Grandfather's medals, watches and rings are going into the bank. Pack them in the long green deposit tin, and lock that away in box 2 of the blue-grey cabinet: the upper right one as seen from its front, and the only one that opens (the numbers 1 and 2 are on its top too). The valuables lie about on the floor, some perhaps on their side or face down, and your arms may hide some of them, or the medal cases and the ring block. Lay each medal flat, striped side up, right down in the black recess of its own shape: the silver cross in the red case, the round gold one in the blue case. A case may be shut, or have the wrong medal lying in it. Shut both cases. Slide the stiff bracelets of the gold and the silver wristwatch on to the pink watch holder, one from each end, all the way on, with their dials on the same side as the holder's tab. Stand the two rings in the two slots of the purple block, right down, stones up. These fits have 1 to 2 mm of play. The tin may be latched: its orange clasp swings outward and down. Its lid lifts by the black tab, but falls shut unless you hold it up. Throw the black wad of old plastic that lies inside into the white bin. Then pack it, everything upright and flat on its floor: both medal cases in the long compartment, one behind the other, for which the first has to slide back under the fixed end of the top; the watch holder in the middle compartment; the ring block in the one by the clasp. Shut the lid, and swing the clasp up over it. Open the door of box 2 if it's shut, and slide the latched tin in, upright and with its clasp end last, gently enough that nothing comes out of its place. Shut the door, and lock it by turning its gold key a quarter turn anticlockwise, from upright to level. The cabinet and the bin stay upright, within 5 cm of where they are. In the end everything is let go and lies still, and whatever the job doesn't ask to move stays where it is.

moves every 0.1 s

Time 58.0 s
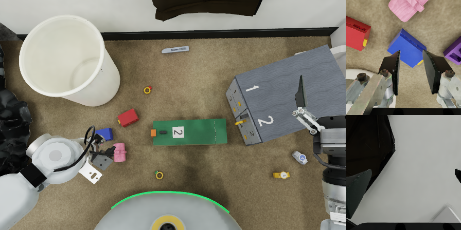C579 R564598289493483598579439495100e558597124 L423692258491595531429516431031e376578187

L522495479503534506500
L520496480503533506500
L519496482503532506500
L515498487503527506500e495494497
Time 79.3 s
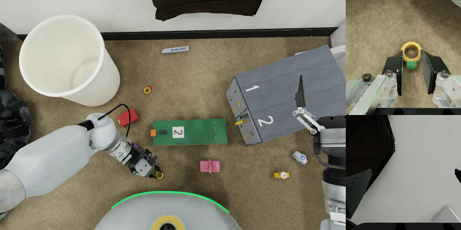C579 R564598289493483598579439495100e558597124 L469712231548581465436505423025e404584222

L500500500500500500490
L500500500500500500490
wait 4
L500491500
L500481500
L499477504505503500490
L499478507510507499490
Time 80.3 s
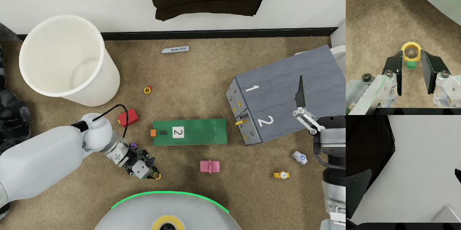C579 R564598289493483598579439495100e558597124 L467706231546582467434508426025e397580222

L494483507518514498490
L488487509524518498490
L484488508526520498490
L483489509527521498490
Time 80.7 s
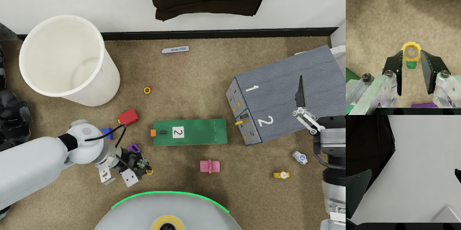C579 R564598289493483598579439495100e558597124 L459704235542590487417532454025e385571218

L482491508527521499490
L480492508527521500490
L481493506527520500490
L481494505527520500490
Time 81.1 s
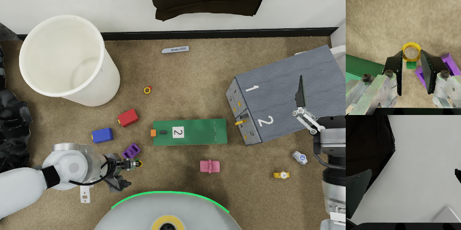C579 R564598289493483598579439495100e558597124 L449703242543589512410544498025e375563212

L481496500526520500490e483490476
L481498499526519501490e486493476
L482500501527518501490
L484500501527518501490
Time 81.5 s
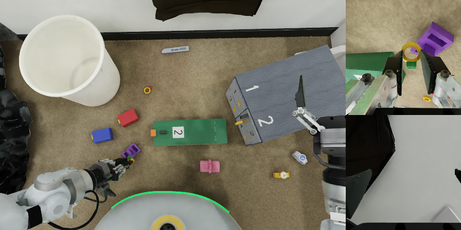C579 R564598289493483598579439495100e558597124 L442702247551579535417535542025e370561204

L483504501526518502490
L483507503526518503490
L489509505522515502490
L493511505518512502490
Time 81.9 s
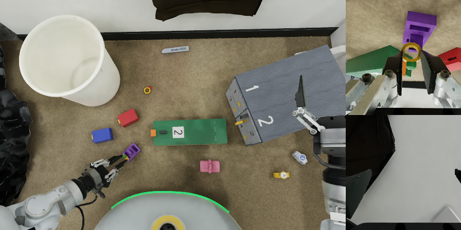C579 R564598289493483598579439495100e558597124 L437703251561564547431514571025e371565201

L496509506513508502490
L497509504509505501490e507516491
L499504503505502500490e503510490
L498502502
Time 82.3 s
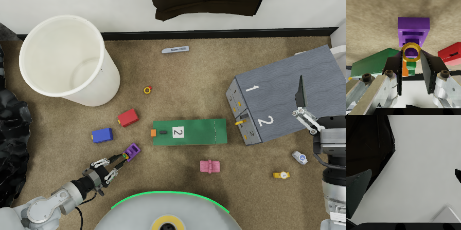C579 R564598289493483598579439495100e558597124 L436706251564559550436505576025e373570199

L500499503
L501499503
L501499503
L501499503
L501500502
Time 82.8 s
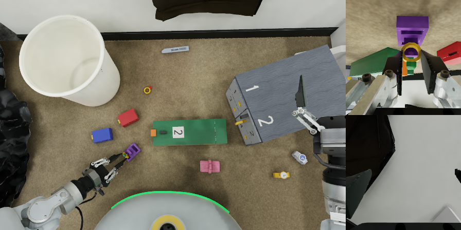C579 R564598289493483598579439495100e558597124 L436706252564559550435505576025e373570199

hold
hold
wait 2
L499503500
L499506500
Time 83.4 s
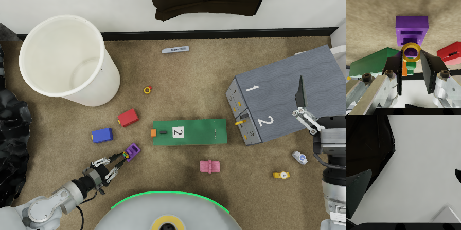C579 R564598289493483598579439495100e558597124 L436706252564558550435505576025e373570199

L499506499
L499506499
L499506499e502506491
L499505499e500506489
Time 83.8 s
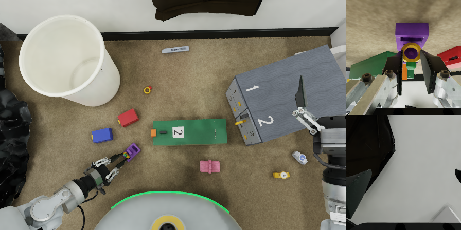C579 R564598289493483598579439495100e558597124 L436708252564558550435505576025e375572198

L499505500
L500506500
L500507499
L500507499
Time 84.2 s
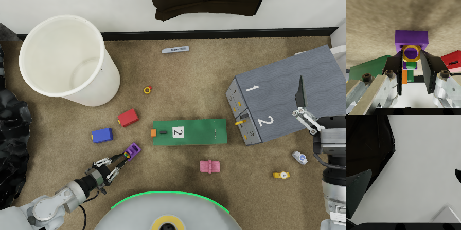C579 R564598289493483598579439495100e558597124 L436711252564558550435505576025e376575196

L499504500e501504492
Le499502492
hold
hold
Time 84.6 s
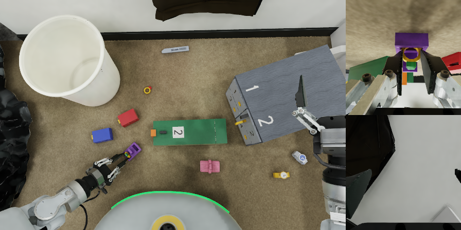C579 R564598289493483598579439495100e558597124 L436712252564558551435505576025e376576195

L499501499
L499500499
hold
hold
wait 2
